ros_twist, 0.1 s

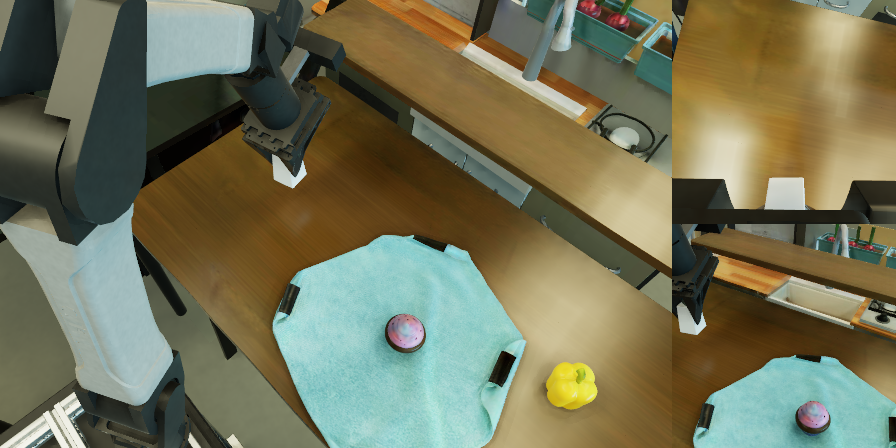R 325 181 73, 36 7 -93, 25 -97 3, 29. Camera 68 -212 619, 37 41 -83, 74 -67 0

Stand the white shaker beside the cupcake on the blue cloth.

twist: {linear: {x: -0.029, y: -0.130, z: -0.004}, angular: {x: 0.01, y: -0.01, z: -0.06}}
gripper: {position: 0.000}
